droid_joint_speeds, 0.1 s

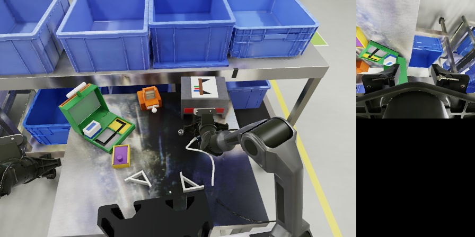R joints 24 117 -53 47 -37 -26, 475 -193 18, 87 -9 -49, 10 100 -1, 8. L joints 8 56 -38 -3 35 3, 267 332 161, 64 8 -76, -12 99 0, 63. Camera -116 -6 739, 65 -9 -76, -14 -99 0

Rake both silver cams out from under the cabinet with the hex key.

[0.14, -0.02, -0.01, 0.24, -0.02, -0.15, 1.00, 0.00, 0.00, 0.00, 0.00, 0.00, 0.00, 0.27]
